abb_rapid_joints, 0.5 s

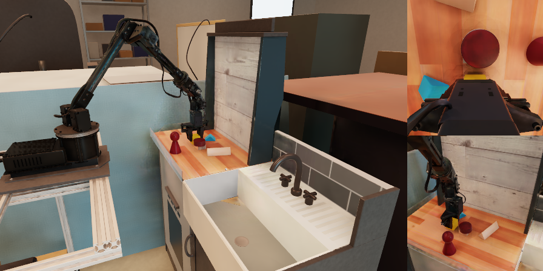R joints 25 41 1 1 47 111, 350 161 23, 0 0 -100, -100 -5 0, 29. Camera 65 -680 362, 33 88 -35, 94 -35 0
MoveAbsJ [24.7,40.6,0.9,1.4,47.4,110.8], vmax, fine, tool0;
g_MoveTo 28.7;

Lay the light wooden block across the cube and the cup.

MoveAbsJ [24.8,40.6,0.9,1.4,47.3,110.9], vmax, fine, tool0;
g_MoveTo 42.4;
